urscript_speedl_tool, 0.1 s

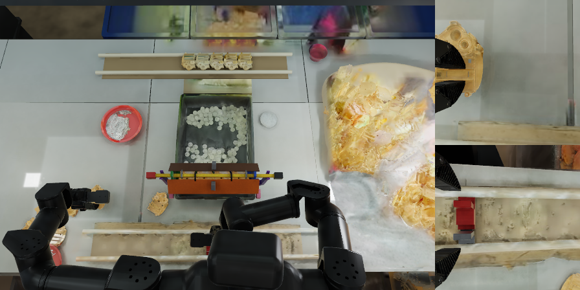R -17 1312 56, -26 96 -1, 1 2 100, 78. L -523 1330 229, 4 100 8, 3 8 -100, 16. Camera 1389, 0 94 35, 100 0 0

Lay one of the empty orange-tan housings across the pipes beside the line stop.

speedl(in_tool([-0.068, 0.028, -0.079, 0.07, 0.07, 0.21]), a=5) # right
rq_move(64) # right
speedl(in_tool([0.118, 0.053, -0.021, 0.22, 0.13, -0.19]), a=5) # left
rq_move(255) # left
